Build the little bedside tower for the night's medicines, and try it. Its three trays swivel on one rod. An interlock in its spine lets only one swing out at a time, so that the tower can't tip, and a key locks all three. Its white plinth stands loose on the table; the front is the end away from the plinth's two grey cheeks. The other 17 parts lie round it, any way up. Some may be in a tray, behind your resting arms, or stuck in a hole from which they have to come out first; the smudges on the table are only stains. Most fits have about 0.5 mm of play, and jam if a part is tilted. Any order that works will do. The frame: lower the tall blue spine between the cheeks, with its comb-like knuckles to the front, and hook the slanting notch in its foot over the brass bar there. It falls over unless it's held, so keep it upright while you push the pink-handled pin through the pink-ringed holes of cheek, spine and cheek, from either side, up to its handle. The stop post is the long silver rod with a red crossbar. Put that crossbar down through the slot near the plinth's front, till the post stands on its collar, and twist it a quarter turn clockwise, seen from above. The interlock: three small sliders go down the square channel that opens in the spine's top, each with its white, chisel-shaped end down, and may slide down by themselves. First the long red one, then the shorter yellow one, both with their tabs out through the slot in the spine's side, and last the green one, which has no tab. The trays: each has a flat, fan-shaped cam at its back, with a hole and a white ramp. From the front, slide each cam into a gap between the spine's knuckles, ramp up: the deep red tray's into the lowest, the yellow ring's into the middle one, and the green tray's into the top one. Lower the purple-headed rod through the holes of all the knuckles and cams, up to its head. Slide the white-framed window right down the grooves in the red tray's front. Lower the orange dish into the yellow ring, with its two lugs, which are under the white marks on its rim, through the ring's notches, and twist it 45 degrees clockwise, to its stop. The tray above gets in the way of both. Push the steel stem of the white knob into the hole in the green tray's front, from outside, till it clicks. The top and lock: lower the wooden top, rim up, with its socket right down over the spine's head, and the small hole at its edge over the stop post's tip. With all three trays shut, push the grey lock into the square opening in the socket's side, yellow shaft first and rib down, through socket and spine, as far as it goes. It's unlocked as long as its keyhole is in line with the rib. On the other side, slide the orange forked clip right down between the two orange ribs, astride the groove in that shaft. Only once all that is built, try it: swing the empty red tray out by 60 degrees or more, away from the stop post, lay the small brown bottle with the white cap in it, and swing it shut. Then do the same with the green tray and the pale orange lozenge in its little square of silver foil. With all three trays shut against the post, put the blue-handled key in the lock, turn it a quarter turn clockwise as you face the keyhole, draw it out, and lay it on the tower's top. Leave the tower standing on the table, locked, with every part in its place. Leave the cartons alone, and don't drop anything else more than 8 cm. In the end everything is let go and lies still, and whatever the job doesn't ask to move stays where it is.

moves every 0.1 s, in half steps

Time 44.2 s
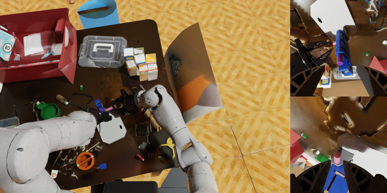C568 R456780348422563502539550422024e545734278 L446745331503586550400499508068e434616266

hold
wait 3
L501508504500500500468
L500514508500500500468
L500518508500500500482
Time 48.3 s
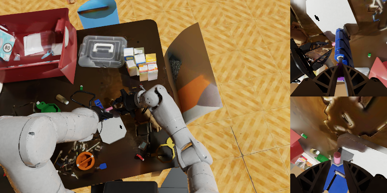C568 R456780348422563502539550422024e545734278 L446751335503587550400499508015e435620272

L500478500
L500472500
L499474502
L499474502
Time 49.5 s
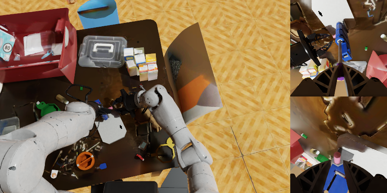C568 R456780348422563502539550422024e545734278 L446736335503587550400499508015e434612259

L499472502
L500470500
L501472502
L501472502
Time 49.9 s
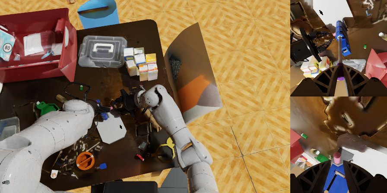C568 R456780348422563502539550422024e545734278 L446731335503587550400499508015e433611254

L501468502
L501472502
L501472502
L501470502
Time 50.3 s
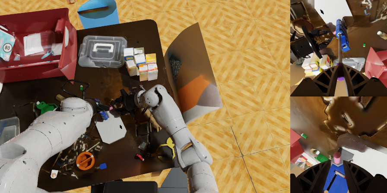C568 R456780348422563502539550422024e545734278 L446726335503587550400499508015e433609250

L501470504
L501482504
L501492502
hold
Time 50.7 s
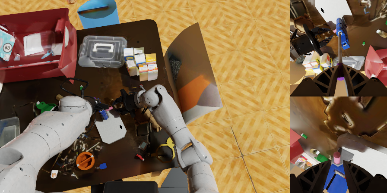C568 R456780348422563502539550422024e545734278 L446724335503586550400499508015e432609247

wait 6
L493500502499496496490e492500500
L476498504497484489490e477502500
L452496507494468476490e455506498
L429498507490454464490e435510496
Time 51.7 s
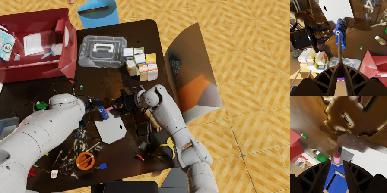C568 R456780348422563502539550422024e545734278 L440723336506588548401511491015e426610247

L414504503486442452490e416518495
L405514496485434444490e403528491
L401530484481428434490e393540488
L403544475479424428490e390552485
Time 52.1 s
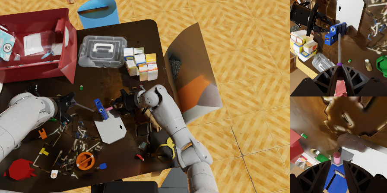C568 R456780348422563502539550422024e545734278 L421728333523588543430545444015e407616245

L410560464478424425490e388564483
L418572458478426423490e395574483
L428582453478426423490e401584482
L438590449479430428490e412588481
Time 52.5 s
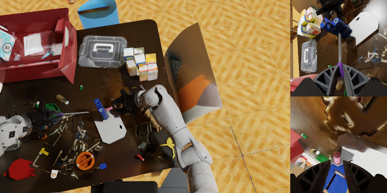C568 R456780348422563502539550422024e545734278 L406742325545576548499554416015e386631242

L451592445480436432490e424590481
L462592443482442441490e438588483
L472586446485452452490e452580484
L479574450486460461490e464568488
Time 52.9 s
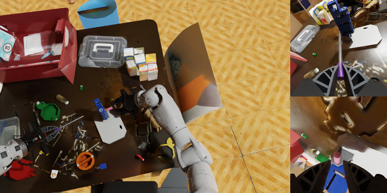C568 R456780348422563502539550422024e545734278 L398759314552562559550534420015e375647238

L486556463489470472490e476552491
L493536475494484484490e487532494
L496514491500494494490e494514498
L497504497
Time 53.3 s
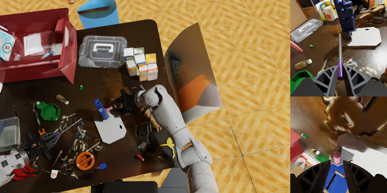C568 R456780348422563502539550422024e545734278 L397765310552559562561525425015e372653237

hold
hold
hold
L492516491497492495490e494514498
L476550474491476479490e484550491
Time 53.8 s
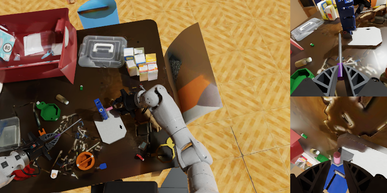C568 R456780348422563502539550422024e545734278 L396767309551558564566522428015e371656237

L462594452488460463490e473594484
L465622432486454461490e474618482
L481622426485460467490e484612483
L495584445490474478490e493578488
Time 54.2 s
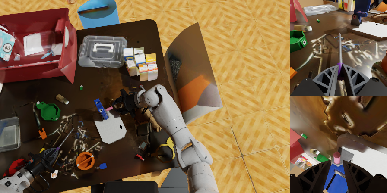C568 R456780348422563502539550422024e545734278 L390789296545552573586497449015e367675234

L500536479496490491490e499536496
L501508498
hold
hold
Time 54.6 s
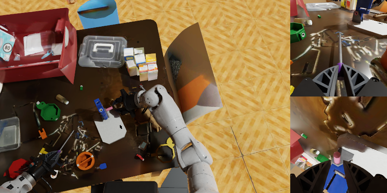C568 R456780348422563502539550422024e545734278 L390791295544552573587495451015e367679233

hold
L499504502
L499510502
L500512500
L500510500
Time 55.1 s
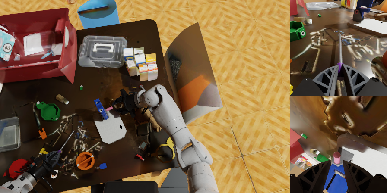C568 R456780348422563502539550422024e545734278 L390793295544552574587495452015e367680233

L500510500
L500508500
L502506501
L500506500
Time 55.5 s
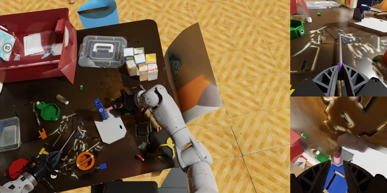C568 R456780348422563502539550422024e545734278 L390794295544552573587495452015e367682233

L500508500
L500508500
L502508501
L500508500
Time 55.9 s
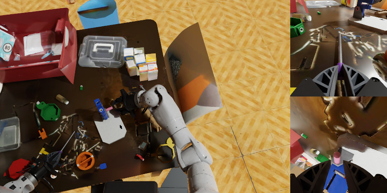C568 R456780348422563502539550422024e545734278 L390796294544552573587495452015e367683233

L499508502
L499506502
L501506502
L501506502
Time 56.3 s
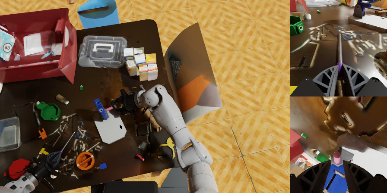C568 R456780348422563502539550422024e545734278 L390797295544552574587495452015e367685233

hold
hold
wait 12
L499502498500500500514
L499502498500500500509
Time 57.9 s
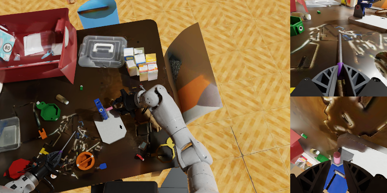C568 R456780348422563502539550422024e545734278 L390798295544551574587495451020e367685233

L501502498500500500506
hold
hold
hold
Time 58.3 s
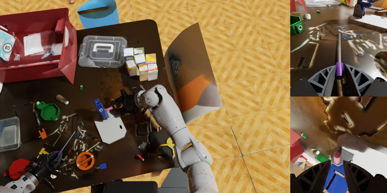C568 R456780348422563502539550422024e545734278 L390798295544551574587495451024e367685233

hold
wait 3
L499496498e500496500
L496492493e499492502
L493488488500502500500e499488502
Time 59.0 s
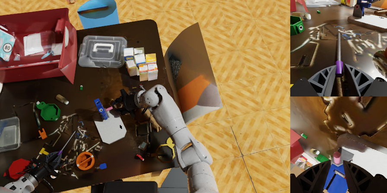C568 R456780348422563502539550422024e545734278 L389797293544551573587495451024e367684233

L488484482e498484499
L483480479e499480498
L483482472e500480494
L484484475e498482491
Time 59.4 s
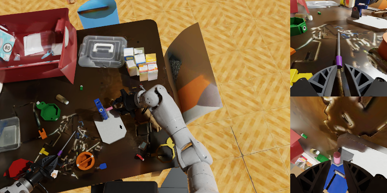C568 R456780348422563502539550422024e545734278 L386794288545552573587495451024e367681233

L488484484e499486487
L491486495e499490489
L495488509e500494492
L499492512
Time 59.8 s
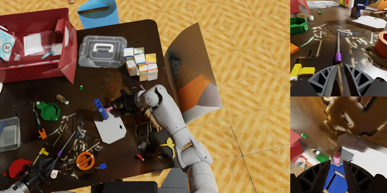C568 R456780348422563502539550422024e545734278 L385792286545552573587495451024e367679231

L500496508
L501498504
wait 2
R501498504502500499500e501498502
R505496518514498494500e508492509
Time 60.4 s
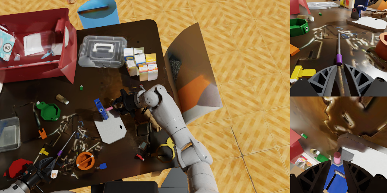C568 R456780348423564503539551423024e545733279 L385792286545551573587495451024e367679231

R508490538530496488500e519486514
R511480549545492482500e528478518
R510472553558488479500e535474522
R504462551566484479500e543468523
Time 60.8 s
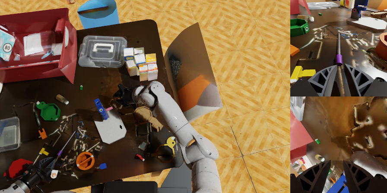C568 R457775359430568523550569448024e551729282 L385792286545551573587495451024e367679231

R500458537571476478500e547462524
R493456519572468479500e550456522
R488462492570460480500e554454522
R486474463563452483500e555452518
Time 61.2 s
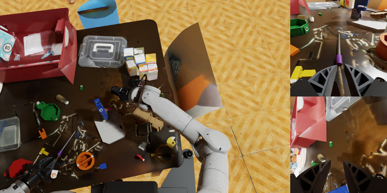C568 R455766361430560540566575501024e561720287 L385792286545551573587495451024e367679231

R489490435556448485500e555452511
R496506412548446486500e554452507
R505520395537446488500e551454504
R517530390526448489500e546458500
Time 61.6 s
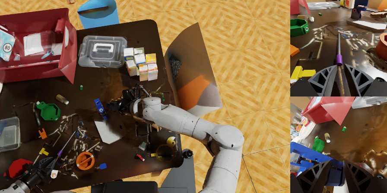C568 R453766343421554529561562550024e571711288 L385792286545551573587495451024e367679231

R524534393517454490500e540462497
R529532404510462493500e533468495
R525524426507472496500e524478496
R518514457503484497500e516486496
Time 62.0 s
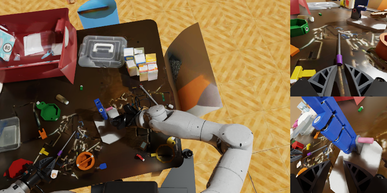C568 R458772326418556513548555568024e577705288 L385792286545551573587495451024e367679231

R509506484501494498500e506494500
hold
hold
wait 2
R488496484502492499500e494496507
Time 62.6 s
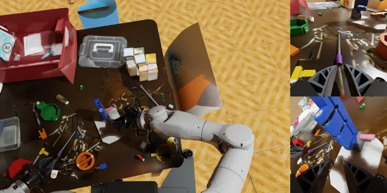C568 R458772324418556512547554569024e576704289 L385792286545551573587495451024e367679231

R456484442510470494500e473482523
R423476384520442487500e442464544
R419480338531418478500e415442557
R450500311541402466500e392420559
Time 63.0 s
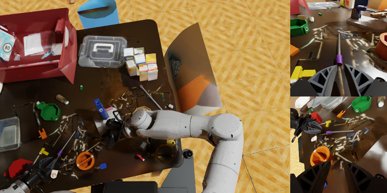C568 R446769300427567487515535592024e564695296 L385792286545551573587495451024e367679231

R502528316550392454500e376400550
R562554349558392444500e366388533
R616568408564398437500e362382511
R647564473565408433500e368386488
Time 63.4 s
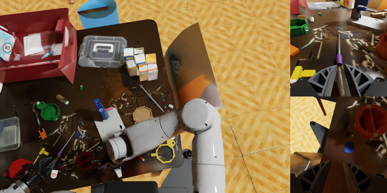C568 R461780275476596484451502587024e539674301 L385792286545551573587495451024e367679231

R656544530562422435500e379400472
R639518558558438444500e398418463
R609500564546456457500e423440464
R567494542527474472500e453466474
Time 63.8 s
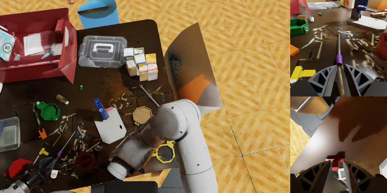C568 R486783286512598518421499561024e520658296 L385792286545551573587495451024e367679231

R528496520512490489500e480488488
R505500504
hold
hold
hold
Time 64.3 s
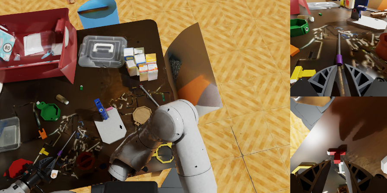C568 R488783287514597521419499559024e518657295 L385792286545551573587495451024e367679231

R501512502501500498512
R503524505501500498512
R503522505500500500507
R501522504
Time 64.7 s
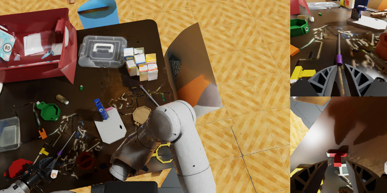C568 R489786288515596521419500559035e517660295 L385792286545551573587495451024e367679231

R501526504
R501522504
R501520504
R500524506
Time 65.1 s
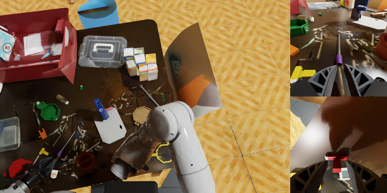C568 R490791289515596521419500559035e516663296 L385792286545551573587495451024e367679231

R501520502
R499512502
R498504501500498500465
R498502501500500500465
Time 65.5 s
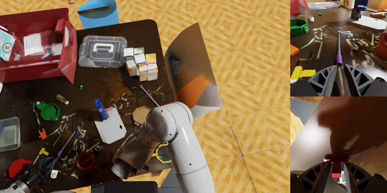C568 R490793289515596521419500559017e516665296 L385792286545551573587495451024e367679231

R500500500500500500479
R500500500500500500487
R500500500500500500487
R500500500500500500487
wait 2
R500490500
R500480500
